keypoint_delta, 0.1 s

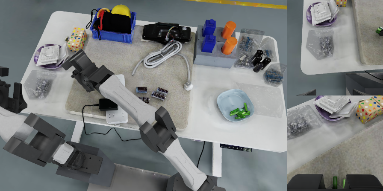R -230 803 421, -49 75 45, 67 -1 75, 6. L -456 700 290, 14 83 55, 97 -1 -23, 73. Camera 873, 0 91 42, 100 0 0

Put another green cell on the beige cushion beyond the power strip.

R493512502503496510496496501 L500500500500500500500500500
